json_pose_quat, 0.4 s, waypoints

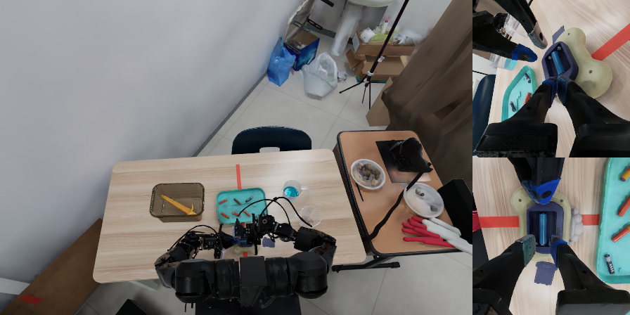R 207 -16 75, 0 32 -95, 100 0 0, 16. L 205 31 54, 8 -94 -34, -64 21 -74, 0. Camera -109 45 1244, 53 -2 -85, -4 -100 0
{"right": {"position": [0.207, -0.016, 0.075], "rotation": [0.115, -0.699, -0.696, -0.117], "gripper": 0.016}, "left": {"position": [0.205, 0.031, 0.054], "rotation": [0.163, 0.301, -0.760, 0.552], "gripper": 0.000}}

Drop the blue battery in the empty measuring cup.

{"right": {"position": [0.205, -0.011, 0.066], "rotation": [0.116, -0.702, -0.692, -0.119], "gripper": 0.015}, "left": {"position": [0.200, 0.036, 0.045], "rotation": [0.164, 0.309, -0.770, 0.534]}}
